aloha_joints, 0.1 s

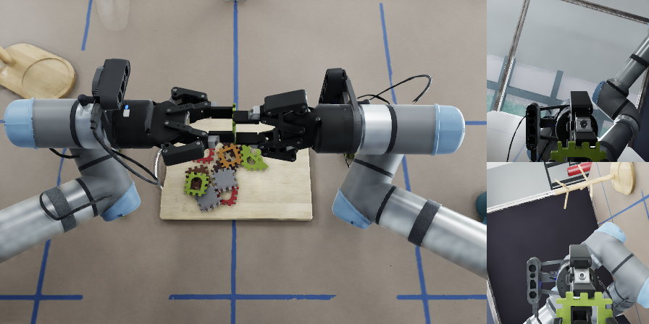R joints 36 -52 68 33 113 131, 439 -18 305, 1 100 0, -26 1 -96, 47. L joints -36 -134 -61 -218 -113 -42, 446 0 303, -1 -100 1, -97 1 26, 47. Camera 195 -17 815, 35 -1 -94, -1 -100 1
[-0.633, -2.331, -1.070, -3.813, -1.980, -0.728, 0.53, 0.632, -0.912, 1.181, 0.580, 1.979, 2.278, 0.53]

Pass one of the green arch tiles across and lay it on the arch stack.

[-0.633, -2.332, -1.069, -3.813, -1.980, -0.728, 0.38, 0.632, -0.912, 1.181, 0.580, 1.979, 2.278, 0.42]
